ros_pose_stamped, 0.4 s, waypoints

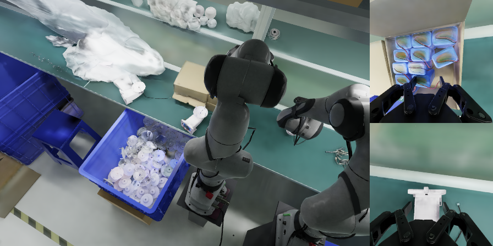R 553 -70 433, 39 6 -92, 14 -99 0, 88. L 490 296 544, 3 25 -97, -5 -97 -25, 70. Camera -329 188 1528, 46 23 -86, 45 -89 0
right_pose: {position: {x: 0.5530, y: -0.0705, z: 0.4333}, orientation: {x: -0.978, y: -0.066, z: -0.199, w: 0.015}}
right_gripper: {position: 0.0884}
left_pose: {position: {x: 0.4896, y: 0.2964, z: 0.5441}, orientation: {x: -0.991, y: 0.028, z: -0.010, w: 0.128}}
left_gripper: {position: 0.0702}

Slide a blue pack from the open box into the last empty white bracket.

right_pose: {position: {x: 0.5530, y: -0.0705, z: 0.4333}, orientation: {x: -0.978, y: -0.066, z: -0.198, w: 0.015}}
left_pose: {position: {x: 0.4841, y: 0.3103, z: 0.5422}, orientation: {x: -0.992, y: 0.025, z: -0.002, w: 0.123}}
left_gripper: {position: 0.0697}
